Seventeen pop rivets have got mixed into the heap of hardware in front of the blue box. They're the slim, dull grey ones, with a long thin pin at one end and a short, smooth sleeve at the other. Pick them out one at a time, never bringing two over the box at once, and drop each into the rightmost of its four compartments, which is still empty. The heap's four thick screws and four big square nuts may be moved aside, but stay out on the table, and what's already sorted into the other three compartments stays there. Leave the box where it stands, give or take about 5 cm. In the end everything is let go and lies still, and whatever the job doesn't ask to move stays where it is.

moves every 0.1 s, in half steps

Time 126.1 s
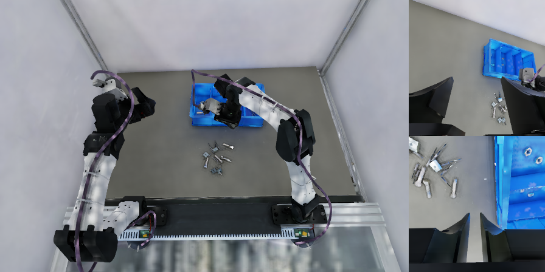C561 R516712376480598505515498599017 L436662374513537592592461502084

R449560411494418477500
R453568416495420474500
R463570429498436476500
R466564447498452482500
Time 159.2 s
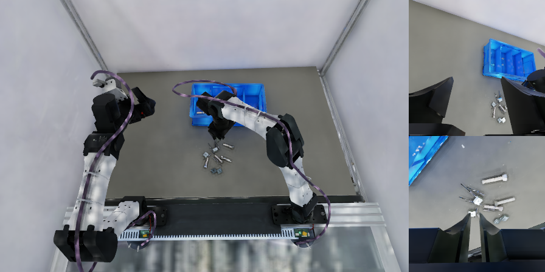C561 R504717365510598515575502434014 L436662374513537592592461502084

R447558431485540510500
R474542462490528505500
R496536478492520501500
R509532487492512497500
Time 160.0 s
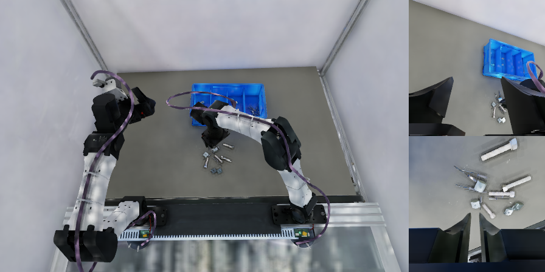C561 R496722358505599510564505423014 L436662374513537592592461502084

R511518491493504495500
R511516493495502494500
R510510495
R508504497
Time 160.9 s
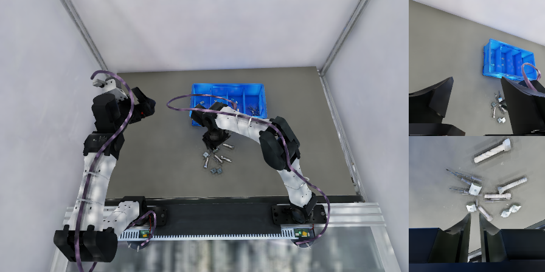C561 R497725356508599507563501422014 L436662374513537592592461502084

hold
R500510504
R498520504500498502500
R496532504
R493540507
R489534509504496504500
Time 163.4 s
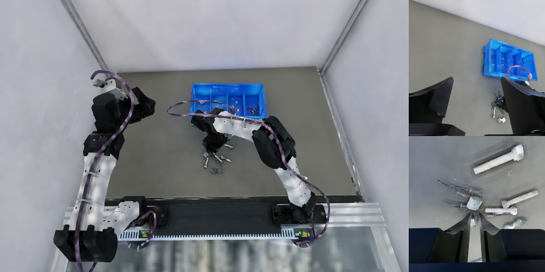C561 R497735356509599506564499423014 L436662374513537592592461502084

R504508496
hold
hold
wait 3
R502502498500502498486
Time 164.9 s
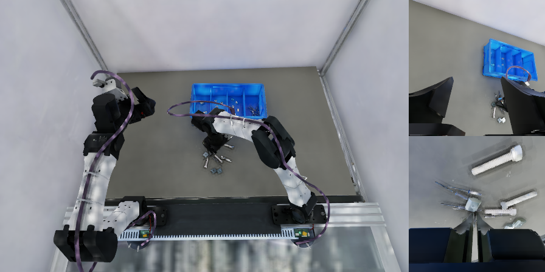C561 R497735356510599505564498423004 L436662374513537592592461502084

hold
R502492500502500498496
R502482500
R500454500508500495496
R502426502512500495496
R502404502518500494496
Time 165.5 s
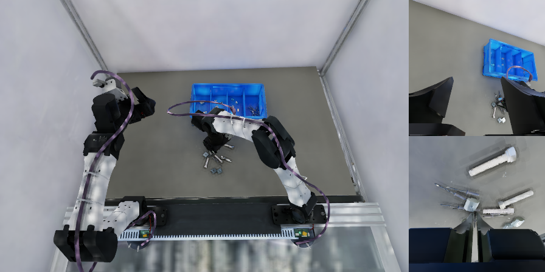C561 R498734356512599506562497422004 L436662374513537592592461502084

R496386500522498500496
R496390498522496502496
R496400500521496504496
R496422504517498504496
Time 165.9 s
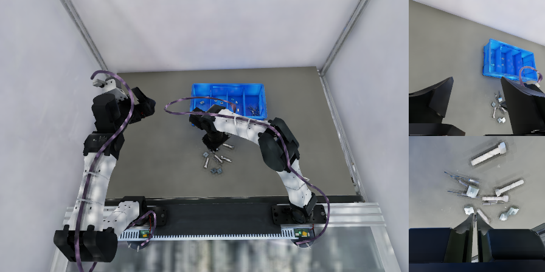C561 R498725356513598512563501422004 L436662374513537592592461502084

R498444504512498503496
R496452500508496503496
R494454501508496503496
R494454501508496503496
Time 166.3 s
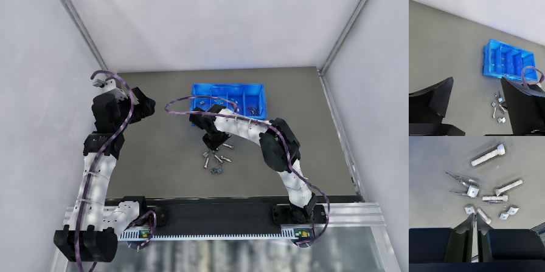C561 R498724356513598513562502422004 L436662374513537592592461502084

R494452501508496503496
R494456501508496503496
R494464501506496503496
R498482500
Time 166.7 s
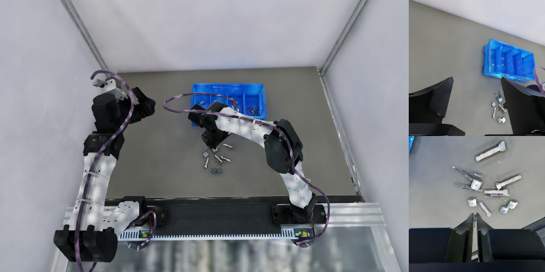C561 R497718356511598517563506423004 L436662374513537592592461502084

hold
R502510500
R502510500
R500510500
R500510500
R500510500
R500510500
R500510500
R500508500
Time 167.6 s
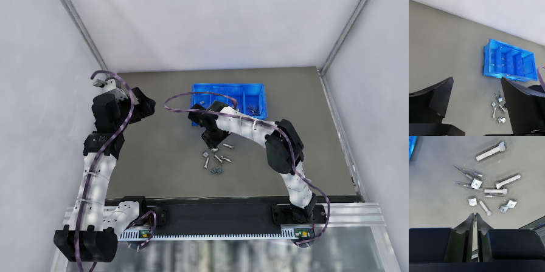C561 R497717356511598517564506423004 L436662374513537592592461502084

R500508500
R500508500
R500508500
R500506500
R500504500
hold
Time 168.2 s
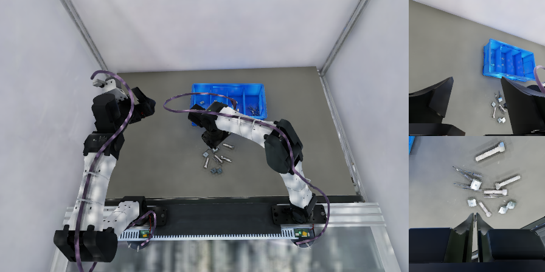C561 R498718356512598517564505423004 L436662374513537592592461502084

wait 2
R515494507500500498496
R529488513499496494496
R570472531499488488496
R607454547500478480496
R640438568504470478496
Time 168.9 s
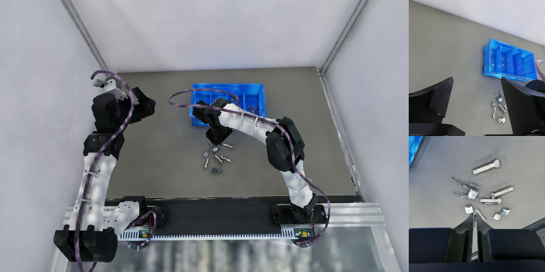C561 R503718359514598515567502426004 L436662374513537592592461502084

R654422575510462481496
R649414583514456484496
R647418585517452486496
R633438601519450486496
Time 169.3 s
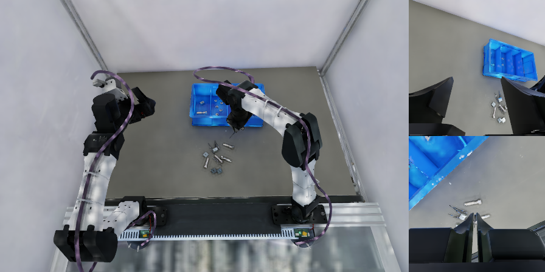C561 R527708374519596521578498438004 L436662374513537592592461502084

R622456614519448486496
R602466632521448490496
R582468650523448492496
R557488667525448493496
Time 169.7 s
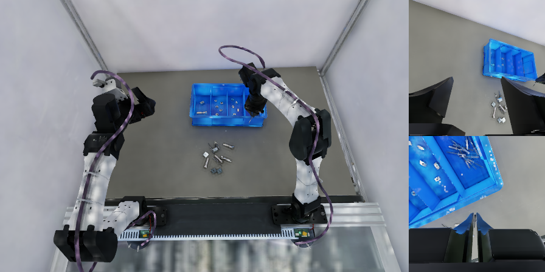C561 R544705392519593532589497455004 L436662374513537592592461502084

R542516671523448494496
R522556632518456496496
R508576602514466501496
R494564563514478503496
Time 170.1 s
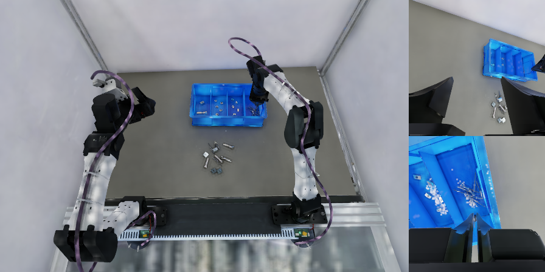C561 R551715409516591538596495471004 L436662374513537592592461502084

R488548543513486505496
R489526527511492507496
R488510523511496507496
R492500519509498507496
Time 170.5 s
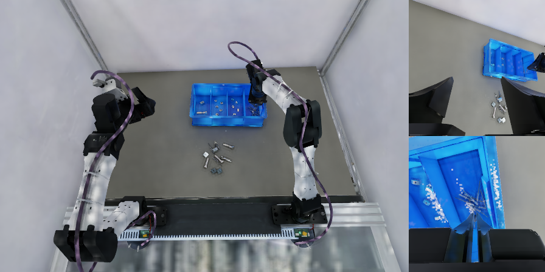C561 R550720412515590541597496475004 L436662374513537592592461502084

R493498515507498505496
R493498513507498505496
R493498511505498506496
R495498511505500506496
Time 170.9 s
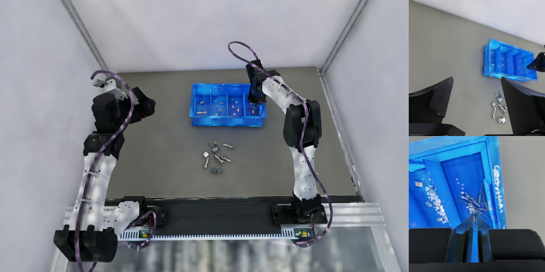C561 R549720413513589543597497476004 L436662374513537592592461502084

R497496506
R498498504
hold
hold
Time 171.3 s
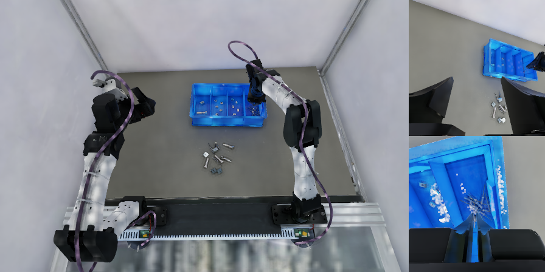C561 R548720414512589544597499476004 L436662374513537592592461502084

hold
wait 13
R502498498500500500514
R502498498500500500506
hold
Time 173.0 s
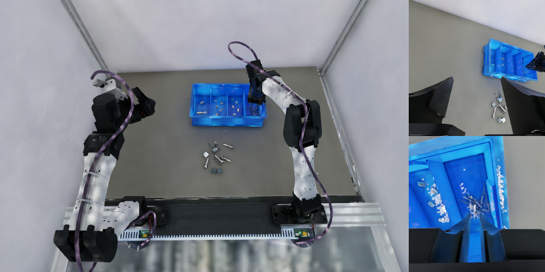C561 R549720413512589543597499476012 L436662374513537592592461502084

R500494502
R500494502
R500494502
R500494502
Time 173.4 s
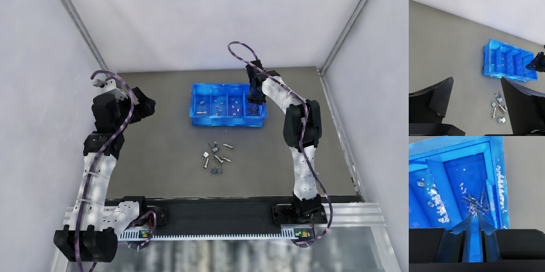C561 R549721413512589543597499476010 L436662374513537592592461502084

R500478502
R498462500
R487422487498492500500
R472384479498484502500
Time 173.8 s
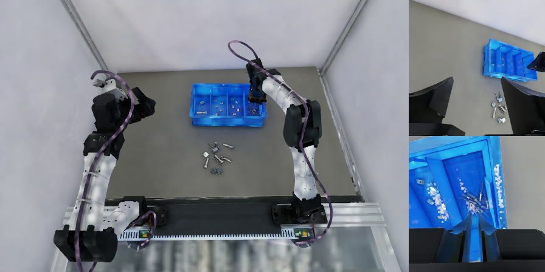C561 R549717413512590542597498476010 L436662374513537592592461502084

R440390446494472503500
R414418408488460503500
R386462373482452502500
R375494360480448500500
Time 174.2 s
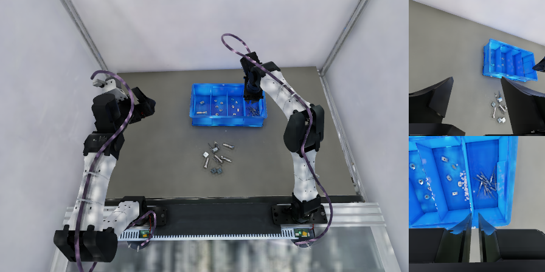C561 R540705406506591542599500487010 L436662374513537592592461502084

R382522363478448498500
R388534373480450498500
R393542380482452500500
R394546384484454500500
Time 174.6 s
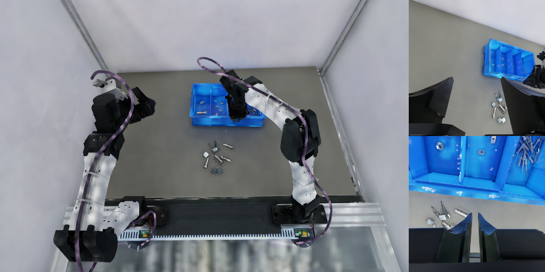C561 R524710385499595531599497511010 L436662374513537592592461502084

R393550392488454501500
R391554401490456503500
R412550423494466503500
R432544443496474504500
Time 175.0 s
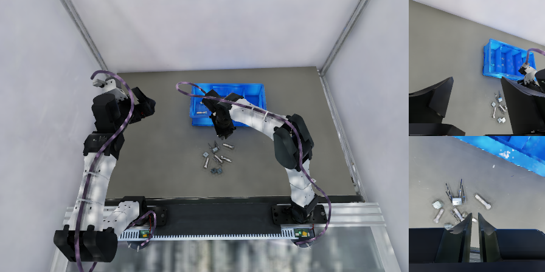C561 R508718367494597524594498533010 L436662374513537592592461502084

R459532470498486504500
R476524486498492502500
R483516496498494502500
R485514495498494500500
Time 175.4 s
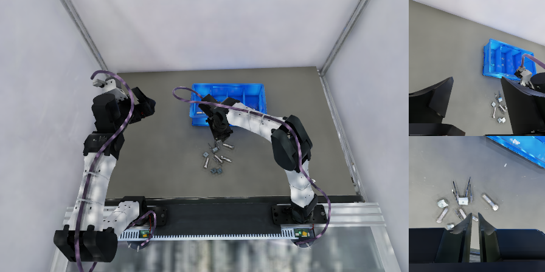C561 R506720365492597524593499535010 L436662374513537592592461502084

R485514493498494500500
R487514493498494500500
R487514493498494500500
R489514493
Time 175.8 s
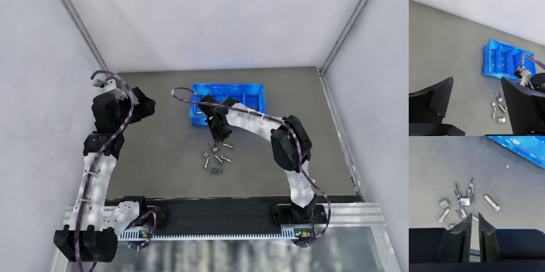C561 R505720365491597524593499537010 L436662374513537592592461502084

R495512494
R500508496
hold
hold
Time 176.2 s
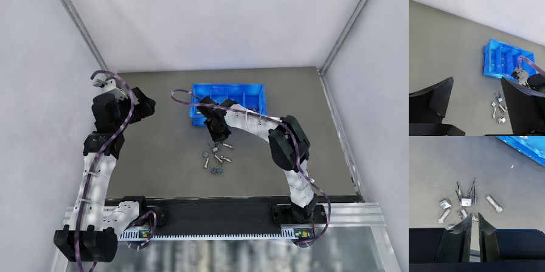C561 R504722365491597523592499538010 L436662374513537592592461502084

hold
R499502506
R495504511502500502500
R492514517
R489522525504498504500
R488534523505498506500
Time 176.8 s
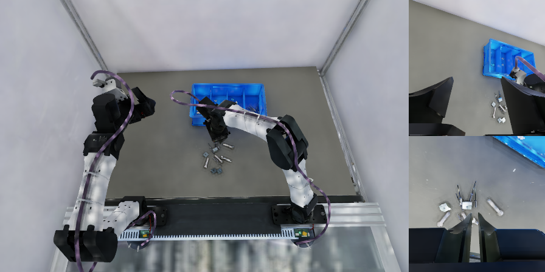C561 R503724366491597523592499539010 L436662374513537592592461502084

R490542523505498506500
R496536519
R501532514
R503518512
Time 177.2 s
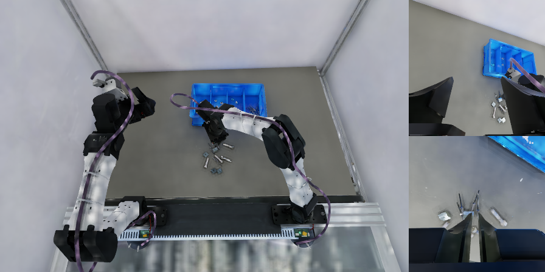C561 R502729367489597524591500541010 L436662374513537592592461502084

R505508512
R507504509
R509504509
R509504507
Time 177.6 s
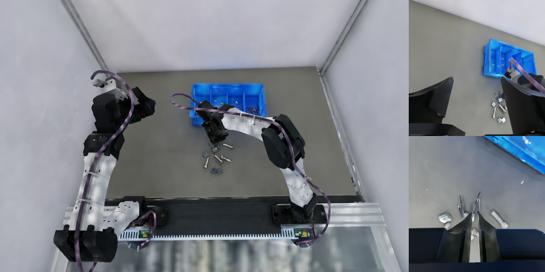C561 R501730367488596525591501541010 L436662374513537592592461502084

R509504507
R509504505
R506504503
R504504502
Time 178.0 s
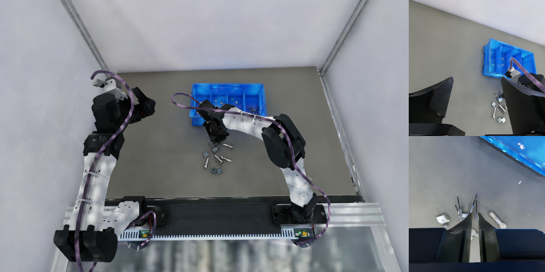C561 R502730368489596525592501540010 L436662374513537592592461502084

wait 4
R502508498498500498500
R504518498496500496500
R504522496496500496500
R504520496496500496500
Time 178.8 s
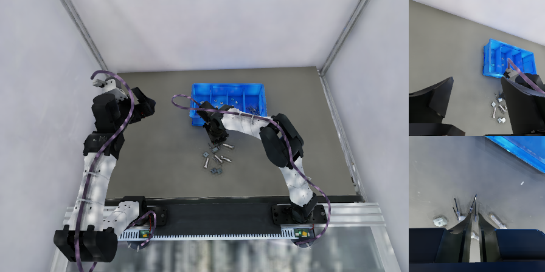C561 R502733367490597523592500540010 L436662374513537592592461502084

R502512498
R502508498498500498500
R500506498
R500504498
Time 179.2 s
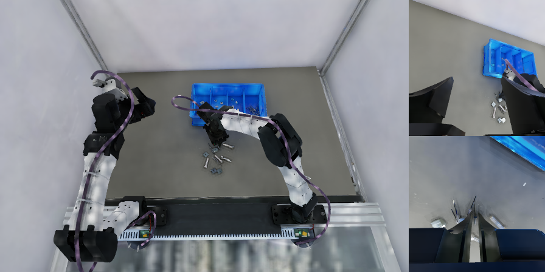C561 R503734367491597522592499540010 L436662374513537592592461502084

hold
hold
R500500500500500498490
R500500500500500498490
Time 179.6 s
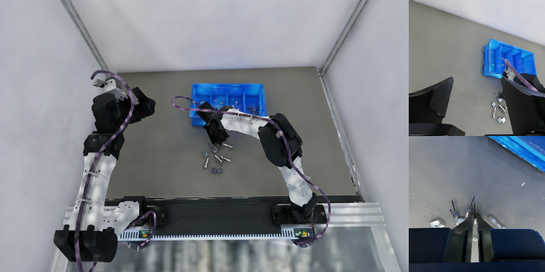C561 R503734367492597522592499540005 L436662374513537592592461502084

R500500500500502500495
R500500500500502500495
R500500500500502500495
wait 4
R498490500
R500480500498502500495
R500454500496500498495
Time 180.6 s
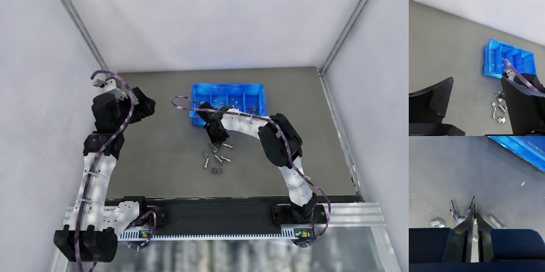C561 R503734367492597521592499540005 L436662374513537592592461502084

R498428500494500499495
R496410502
R500406498494500499495
R509428489491500495495
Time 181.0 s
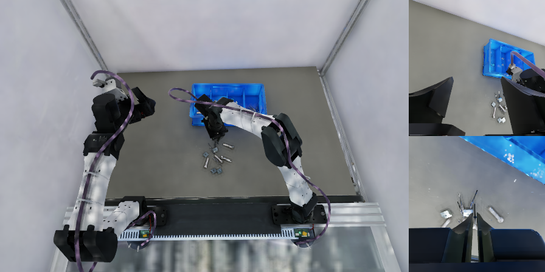C561 R501724369491597521592500540005 L436662374513537592592461502084

R513442487491500495495
R513464487493500495495
R513478487494500497495
R507484491
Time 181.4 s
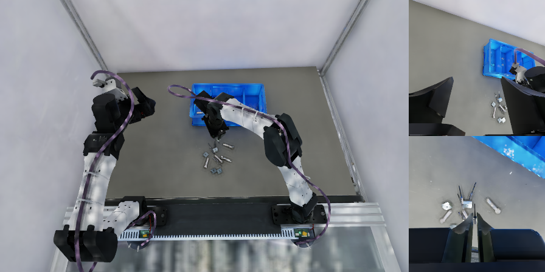C561 R502720368494598518592499540005 L436662374513537592592461502084

R504484498
R500482498
R500482498
R500484500
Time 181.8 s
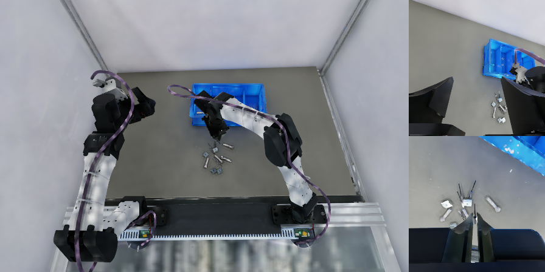C561 R503719367494598517592499540005 L436662374513537592592461502084

R500488500
R500490500
R500492502
R498492502
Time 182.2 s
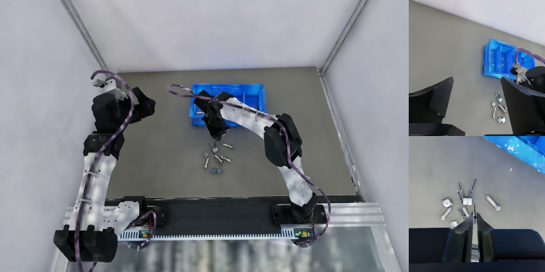C561 R503719367494598517592499540005 L436662374513537592592461502084

R498492502
R498494502
R500494502
R500494502
R500496502
R500496502
R500496502
R500496502
R498496500
R498496500
R498496500
R498496500
R498496500
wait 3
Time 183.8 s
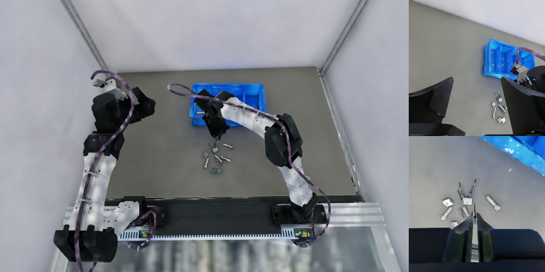C561 R503718367493598517592499540005 L436662374513537592592461502084

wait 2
R517496504
R531488507502500500495
R570472517506504503495
R607464523510506503495
R633460539515508505495
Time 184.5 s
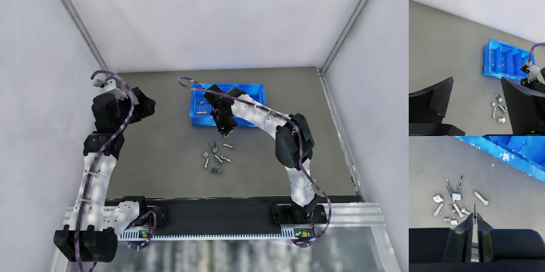C561 R513712370492597521593500536005 L436662374513537592592461502084

R636458554519508504495
R626472576519506504495
R617486587516504502495
R599506604514502503495
